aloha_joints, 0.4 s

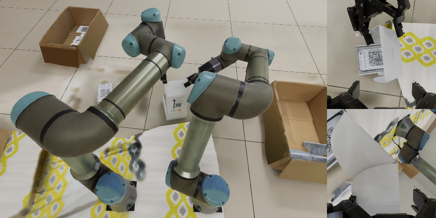R joints 67 -62 79 -40 -51 -116, 505 -95 256, -42 85 -31, -70 -9 71, 88. L joints 58 -84 85 -93 -100 -125, 504 1 319, -8 -17 -98, -99 -7 10, 88. Camera -126 -11 1005, 54 2 -84, 2 -100 -1
[1.017, -1.473, 1.489, -1.615, -1.751, -2.186, 1.00, 1.169, -1.083, 1.371, -0.704, -0.897, -2.028, 1.00]

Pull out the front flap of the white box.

[0.981, -1.437, 1.414, -1.515, -1.757, -2.240, 1.00, 1.159, -1.112, 1.388, -0.676, -0.953, -2.159, 0.99]
